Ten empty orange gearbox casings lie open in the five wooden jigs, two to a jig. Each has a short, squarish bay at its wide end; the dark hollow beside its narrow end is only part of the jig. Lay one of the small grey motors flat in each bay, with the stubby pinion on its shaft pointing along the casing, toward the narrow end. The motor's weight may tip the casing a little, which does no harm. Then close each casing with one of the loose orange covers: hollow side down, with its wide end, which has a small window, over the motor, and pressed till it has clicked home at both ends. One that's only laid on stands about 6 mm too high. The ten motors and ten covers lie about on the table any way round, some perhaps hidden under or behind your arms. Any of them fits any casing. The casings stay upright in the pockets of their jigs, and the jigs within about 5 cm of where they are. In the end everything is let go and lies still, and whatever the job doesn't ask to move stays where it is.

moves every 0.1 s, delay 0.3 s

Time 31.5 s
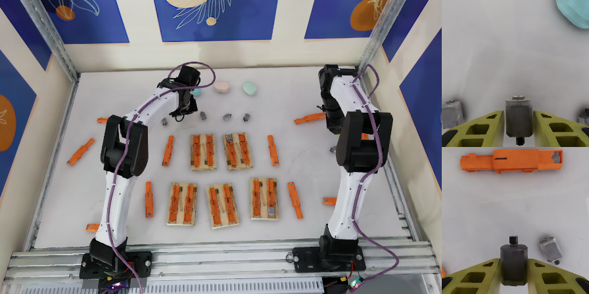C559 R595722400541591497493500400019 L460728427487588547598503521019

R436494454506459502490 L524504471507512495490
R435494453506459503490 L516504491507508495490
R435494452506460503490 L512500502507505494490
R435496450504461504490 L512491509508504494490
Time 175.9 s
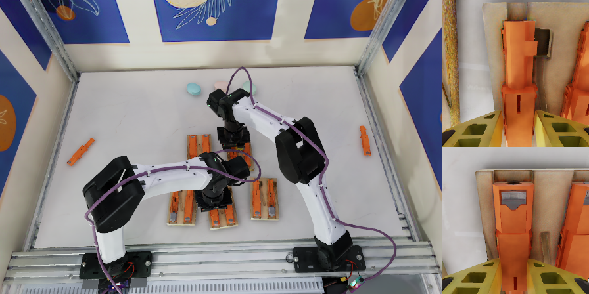C559 R505735390501600499600500506018 L489735339498600500599502513022

R502511497498500498490 L498503498
R502511497498500498490 L498503498
R502510497498500498490 L498503498
R502510497498500498490 L498503498
R502510497498500498490 L498503498
R501504498499500499519 L500499499500500500515
R500497500501500500519 L501495500500500498515
R499492501502500501515 L503490501501500497511
R498483502504500503500 L506483503503499494500
R497475503505500504500 L508476504505499491500
R497468504507500505500 L509468505506499489500
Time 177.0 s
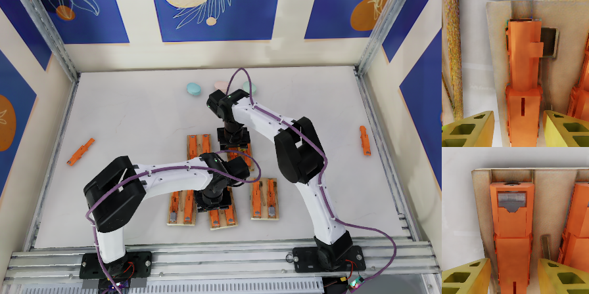C559 R505736390501600498600499506035 L488735338496600500599504512035

R497458504507500505500 L509457504505499489500
R497448504507500505500 L510447504505498489500
R512442505507501504500 L492449511504501491500
R528440505506501503500 L473452518503504493500
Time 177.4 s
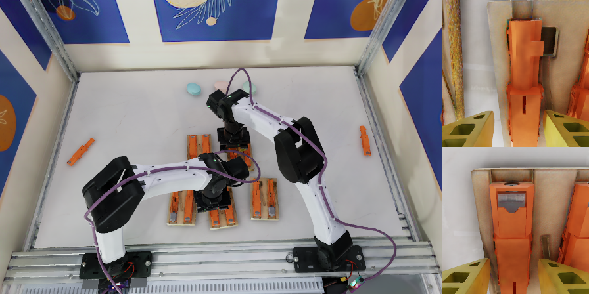C559 R505736390501600498600499506036 L488733338498600501599502511035

R554449503504502501500 L447461526502508495500
R575459504503503499500 L428471531501510497500
R589469503502503497500 L418480530500514499500
R590475504503501497500 L419482530501518499500
